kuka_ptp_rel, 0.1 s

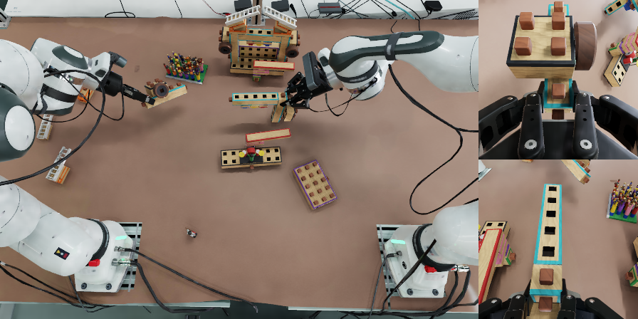R joints -13 30 48 -122 55 153 -116, 486 -87 146, -6 75 -66, 100 8 0, 32. L joints -27 10 30 -135 -61 120 81, 478 388 149, -2 -69 -72, -57 -59 58, 32. Camera -49 58 1044, 33 1 -95, 1 -100 -1

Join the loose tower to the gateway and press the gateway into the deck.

R: GRIP(0.3)
L: PTP_REL {A1 -1.04, A2 -0.39, A3 -0.28, A4 -0.27, A5 -0.60, A6 0.83, A7 -7.30}
L: GRIP(0.0)
